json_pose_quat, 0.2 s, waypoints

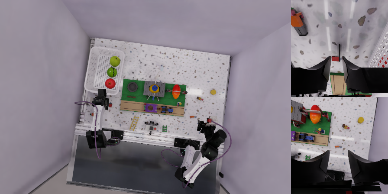R 207 -336 238, 75 12 -66, 15 -99 0, 53. L 229 370 38, -6 31 -95, 100 4 -6, 35. Camera 274 52 1429, 4 1 -100, 13 -99 -1
{"right": {"position": [0.207, -0.336, 0.238], "rotation": [0.032, -0.907, -0.069, -0.414], "gripper": 0.053}, "left": {"position": [0.229, 0.370, 0.038], "rotation": [0.131, -0.688, -0.708, -0.089], "gripper": 0.035}}

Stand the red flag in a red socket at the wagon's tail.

{"right": {"gripper": 0.054}, "left": {"position": [0.236, 0.371, 0.028], "rotation": [0.124, -0.695, -0.702, -0.099]}}
